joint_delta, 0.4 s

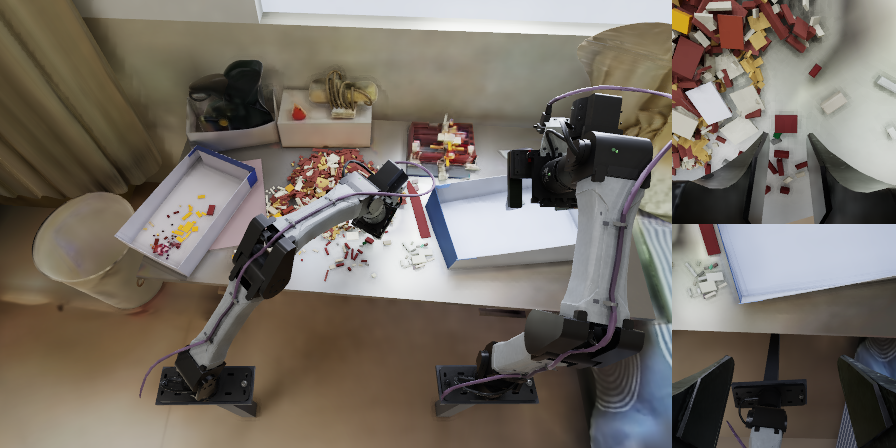R joints -12 86 110 -87 -4 -9, 274 -361 311, 47 -3 -88, -4 -100 1, 87. L joints -47 139 124 -53 -5 -13, 366 -73 46, 31 -21 -93, -55 -84 0, 30. Camera -152 -1 960, 51 2 -86, 0 -100 -2

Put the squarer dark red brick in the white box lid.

L500507460546497501501
